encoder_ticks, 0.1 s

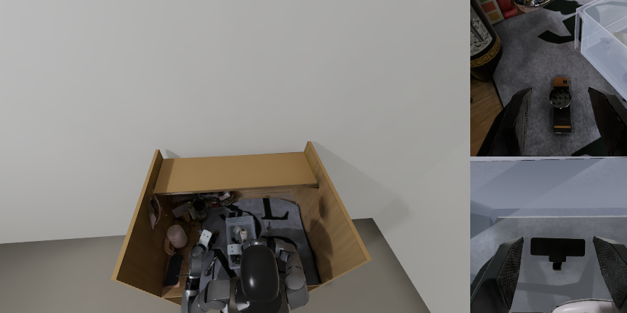R joints -63 -16 68 -4 31 61 26, 193 85 22, -6 49 -87, 99 11 -1, 58. L joints 4 37 20 -33 -18 52 -34, 280 214 97, 78 -30 -55, -41 -91 -8, 49. Camera -93 65 1111, 69 2 -72, 1 -100 -2
1337,1860,2820,1998,2405,2746,2348,58,2092,2470,2275,1670,1841,2638,1663,49

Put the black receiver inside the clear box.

1336,1856,2817,1988,2406,2751,2347,58,2092,2470,2275,1670,1841,2638,1663,50
